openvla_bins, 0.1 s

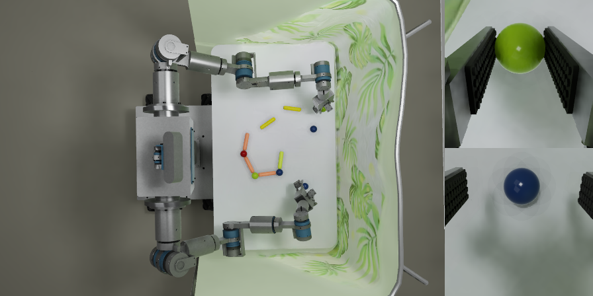R 395 190 1932, 25 -21 94, 61 80 2, 74. L 474 -184 1934, 23 16 96, -81 57 10, 33. Camera 1991, 2 0 -100

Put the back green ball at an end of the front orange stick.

128 128 128 128 128 128 204 125 129 127 133 129 143 62
